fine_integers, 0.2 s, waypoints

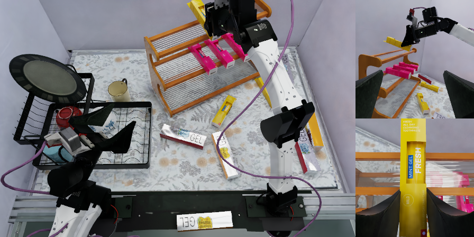R 529 -79 358, 83 43 -37, 46 -89 1, 34. L 168 187 362, 64 -51 58, -69 -71 13, 91. Camera -183 23 941, 50 1 -86, -1 -100 -2
52932,-7884,35815,-23331,-5823,-15911,3432,16833,18732,36217,11449,-2991,20939,9080

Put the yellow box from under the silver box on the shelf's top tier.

53980,-7141,34384,-23551,-5676,-15588,2691,16831,18738,36228,11446,-2990,20945,9080
